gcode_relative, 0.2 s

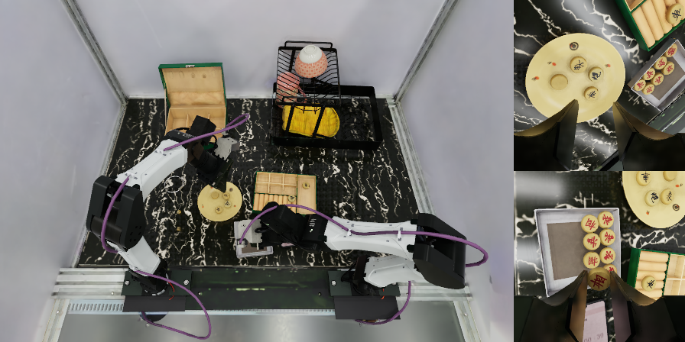R 136 -1 84, 24 67 -70, 93 5 36, 25. L 281 126 102, 8 -45 -89, -64 -71 30, 38. Camera -163 -6 950, 51 1 -86, 0 -100 -1

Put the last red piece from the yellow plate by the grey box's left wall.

T1 G91 G1 X2.8 Y0.0 Z-13.3 A-2.7 B0.9 C-0.3 S14.2
T2 G91 G1 X1.5 Y3.1 Z-17.5 A5.0 B-3.9 C-1.9 S37.4
